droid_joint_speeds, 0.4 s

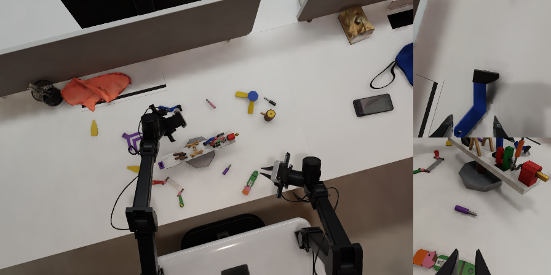R joints -10 75 32 -9 -58 -48, 292 -204 110, 45 78 -44, 87 -50 -1, 16. L joints -15 142 121 -23 16 64, 613 94 58, 57 -45 -69, -82 -24 -52, 34. Camera 277 27 1353, 16 -4 -99, -26 -97 0

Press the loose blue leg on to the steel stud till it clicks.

[0.00, 0.00, 0.00, 0.00, 0.00, 0.00, 0.82, 0.00, 0.00, 0.00, 0.00, 0.00, 0.00, 0.59]
